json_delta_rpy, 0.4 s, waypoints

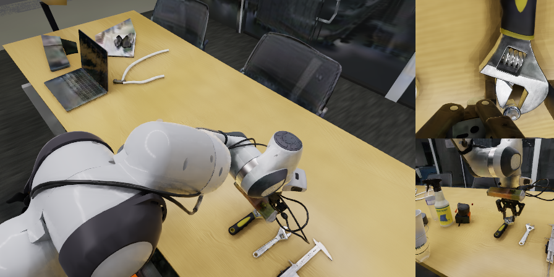R 581 -37 21, -1 1 -100, 11 99 1, 42. Camera 182 -212 805, 43 51 -75, 76 -65 0

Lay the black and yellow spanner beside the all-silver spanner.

{"arm": {"position": {"x": 5.2, "y": -1.2, "z": -5.8}, "rotation": {"roll": -1.0, "pitch": -0.5, "yaw": -1.2}, "grip": 0.02}}
